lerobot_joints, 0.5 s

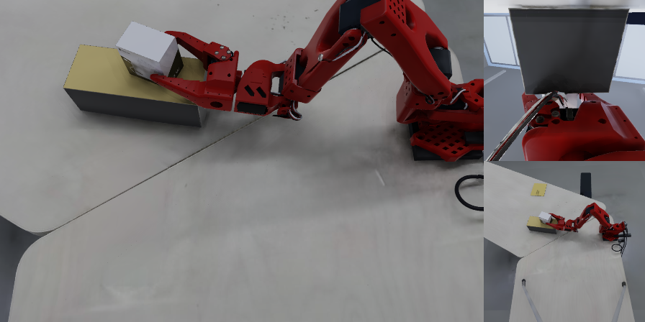R joints 6 41 27 -76 -88, 329 -46 88, 99 -11 13, 11 99 0, 52. Camera 212 262 527, 5 -38 -92, -100 0 -5
{"j1.pos": 5.9, "j2.pos": 41.4, "j3.pos": 27.0, "j4.pos": -76.3, "j5.pos": -88.0, "grip.pos": 45}

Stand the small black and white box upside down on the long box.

{"j1.pos": 4.4, "j2.pos": 22.4, "j3.pos": 47.0, "j4.pos": -71.3, "j5.pos": -88.1, "grip.pos": 65}
